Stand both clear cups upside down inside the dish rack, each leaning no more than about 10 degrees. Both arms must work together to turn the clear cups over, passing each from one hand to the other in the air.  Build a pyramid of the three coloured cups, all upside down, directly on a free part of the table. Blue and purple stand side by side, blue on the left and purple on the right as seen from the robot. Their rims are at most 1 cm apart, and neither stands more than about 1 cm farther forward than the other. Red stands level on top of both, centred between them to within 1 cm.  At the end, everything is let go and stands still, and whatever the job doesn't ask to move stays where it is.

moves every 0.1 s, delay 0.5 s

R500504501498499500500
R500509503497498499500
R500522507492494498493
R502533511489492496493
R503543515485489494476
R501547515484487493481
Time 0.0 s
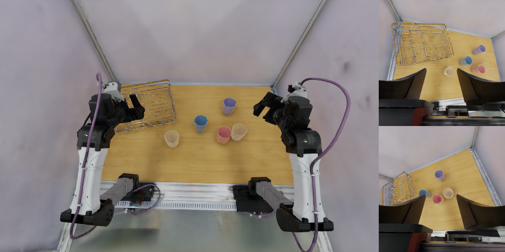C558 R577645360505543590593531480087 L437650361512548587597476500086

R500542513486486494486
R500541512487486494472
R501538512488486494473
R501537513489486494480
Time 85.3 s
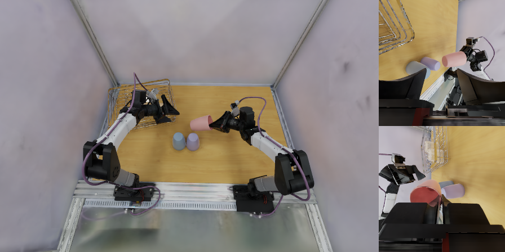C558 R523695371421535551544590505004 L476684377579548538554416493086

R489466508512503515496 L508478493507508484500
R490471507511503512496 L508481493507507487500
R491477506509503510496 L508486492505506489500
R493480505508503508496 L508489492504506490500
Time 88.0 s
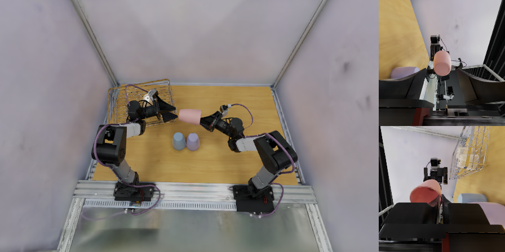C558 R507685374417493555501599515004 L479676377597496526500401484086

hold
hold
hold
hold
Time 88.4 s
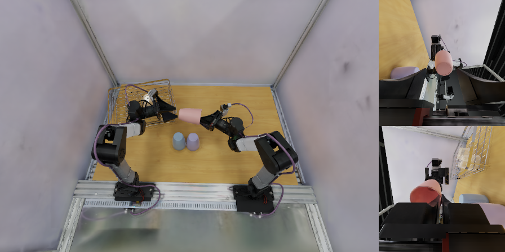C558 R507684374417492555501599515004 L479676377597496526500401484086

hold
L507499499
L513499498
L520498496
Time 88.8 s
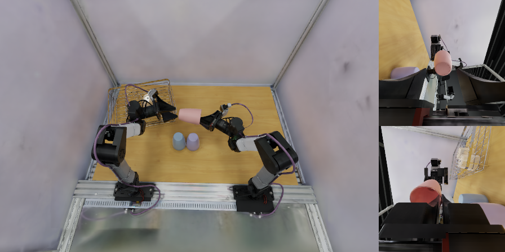C558 R507685374417493555501599515004 L479676377597496526501401483086

L524497496
L522498499
L519499501499497499500
L513500503499497499500
L509501504499497499500
L504501505499497500500
L502501505499497500500
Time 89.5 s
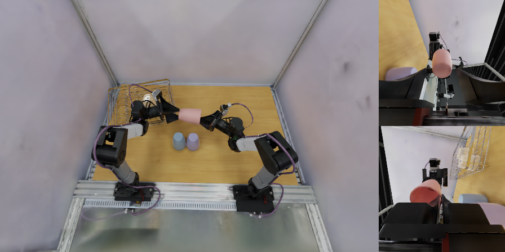C558 R507685374417493555502599515004 L485675374597496522500401483086

L502501504499497500460
L502500504500498500460
L502500503500498500460
L502500503500498500460
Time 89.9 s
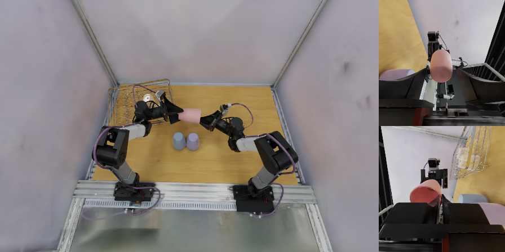C558 R507685374417493555502599515004 L488675373597496523500401483086

L502500503500498500460
L502500503500498500460
R500501499500500500530 L502500502
R500501499500500500530 L501500502
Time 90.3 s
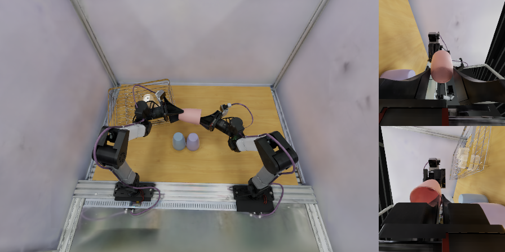C558 R507685374417493555502599515004 L489675374597497523500401483062

R500501499500499500527
L498499499
L498498498
R499502499 L498498498
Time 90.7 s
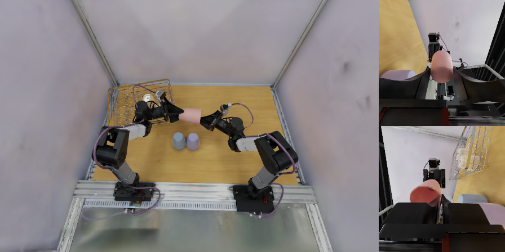C558 R507685374417493555502599515005 L489675374597497524501401483062

R499502499 L498498498
R506502498 L494498499
R513502497 L490498499
R526503495 L484498501
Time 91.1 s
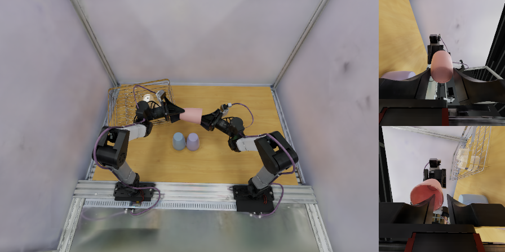C558 R507684374417492555501599516033 L490676375596497526501401484062

R538503493 L479498502
R546499490 L483497500501502502490
R546494486501499500500 L489496497502502505490
R533493486 L495495495501503506490
R526495486500497498500 L499493495503503512490
R523498486499496497500 L500492498504502518490
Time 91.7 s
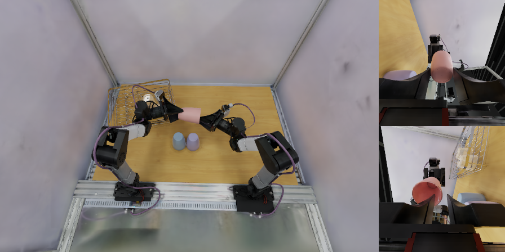C558 R511686374417494555502599515033 L487676376596497527502401484062

R521501488497497494515 L501492498504501524490
R518504489496498492515 L501496495503501528490
R512507489495498490516 L502504492501500531490
R510509491495498489506 L504513489498501532490
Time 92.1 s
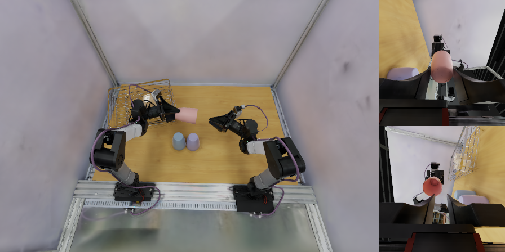C558 R524685373418493557503598517033 L484675375596501527505401484062

R513509493495499488509 L504516485497500533490
R514507495495500488506 L502515484498500533490
R516504494496500487511 L501513484499500534490
R517503493496500487507 L501511485500500534490
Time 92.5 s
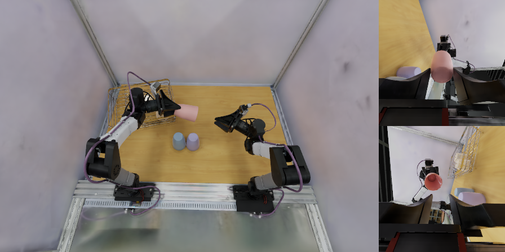C558 R530682370417494556507598520048 L484668376595516528524406474062

R518503492495499487513 L501511486500500534490
R518505490495499488509 L501515488500499534490
R516506489494499488514 L500517489499498534490
R515506488494499488508 L500515491500498534490
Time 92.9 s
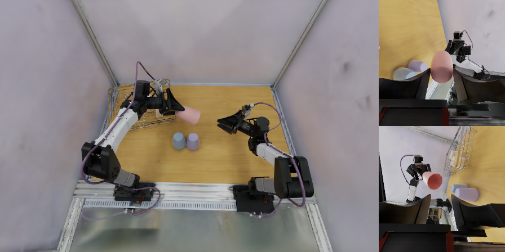C558 R534682368417503555516597519058 L486668373586542529550418472062

R513505489495498488512 L499517493501497533490
R512504489495498489507 L499520494502497533490
R510505489495498490506 L498528495502497532490
R508505489495499491500 L497530498502497530490
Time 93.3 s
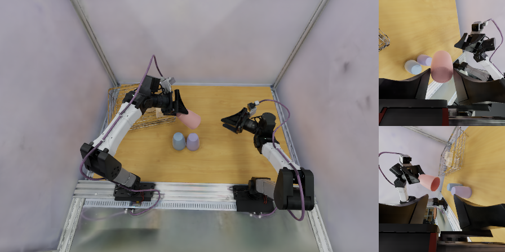C558 R539680367419512557528594520072 L489666368571563531571437467062

R507503490496499493500 L496527501502497525490
R506502491497500494500 L496522503502497521490
R506501494497500495500 L497516504503497517490
R505500495497500496500 L499512504503498514490
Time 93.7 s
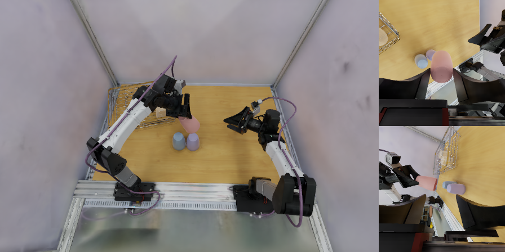C558 R543680365420522557538591519084 L492669364550580534585461465062

R505499496498501497500 L501511503502498513490
R505499497498501497500 L501511503502498512490
R504500497498501498500 L502511503502498511490
R504499497498501498500 L501511502501498511490
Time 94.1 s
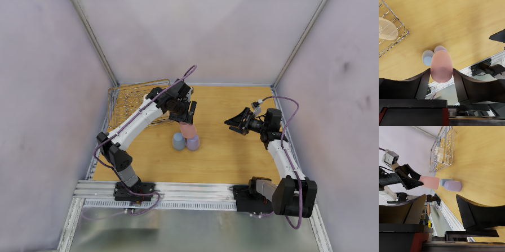C558 R545681363421528555543588518085 L492676362530589535592482465062

R504498498 L501508502501498508490
R504497498 L501506503500497506490
R503497499 L500504503500497504490
R501498498 L500503502500497503490
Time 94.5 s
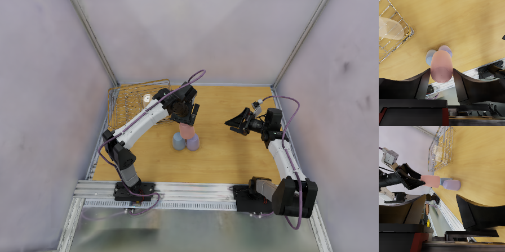C558 R545681363422530554546587517085 L493679362521590537593494464062

L501503502500498502490
L502503502
L502502502
L501502501
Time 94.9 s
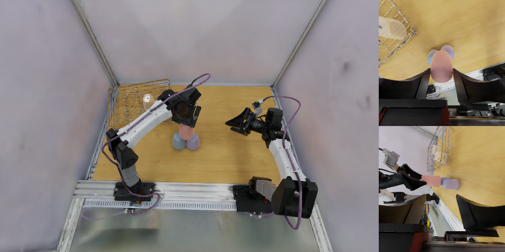C558 R546681362422532554547587516085 L493681362515591539593500464062

hold
hold
hold
hold
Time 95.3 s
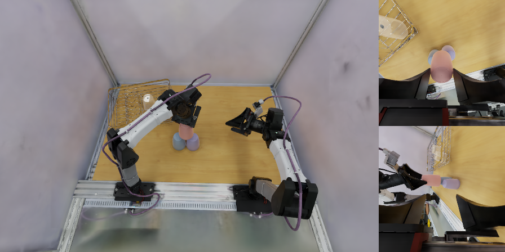C558 R546681362423532554547587515085 L493681362514591539594501465062

hold
hold
L500499499
L500502498499500501490
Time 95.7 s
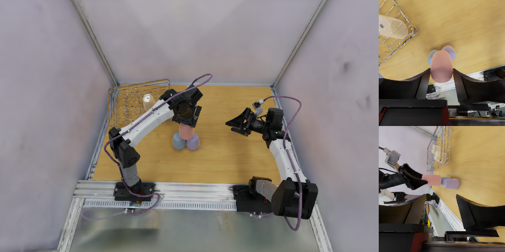C558 R546681362423533554547587515085 L493682363512591539594502466062

L499506497
L499510496
L499514497498500501490
L499515498
L501511500
L502507501
L502505501
L502502501
L502500501502500498490
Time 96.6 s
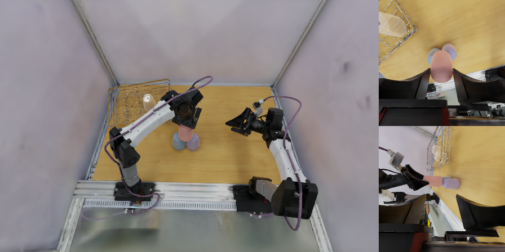C558 R546681362423533554547587515085 L493684361510592537594503466062

hold
hold
L501499501501500498520
L501499501501500498520
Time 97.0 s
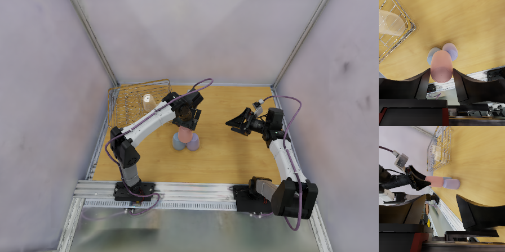C558 R546681362423532554547587516085 L492687361509593536594504466062

L501499501501500499519
L500499500
hold
hold
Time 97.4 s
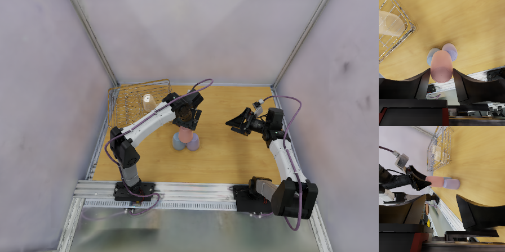C558 R546681362423532555547587516085 L493687361510593536594504465062

hold
L499494499
L499488499
L499475499
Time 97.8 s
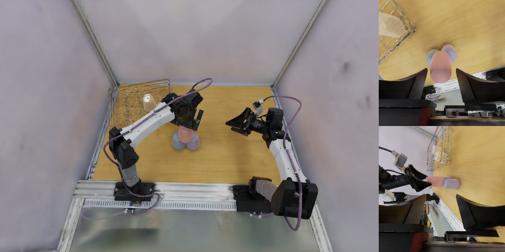C558 R546681362423532555547587516085 L493687362511592538594503466080

L499464500
L499465499
L497475497496500504500
L493491493494500506500
L492500492493500507500
L488503488494500506500
L488501488495500505500
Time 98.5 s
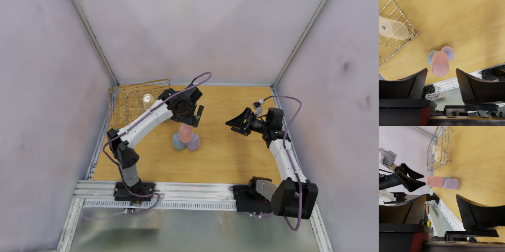C558 R546681362423532555547587516085 L494676363515590542594500466080

L488499487497501503500
L487496486
L486494485
L488494487
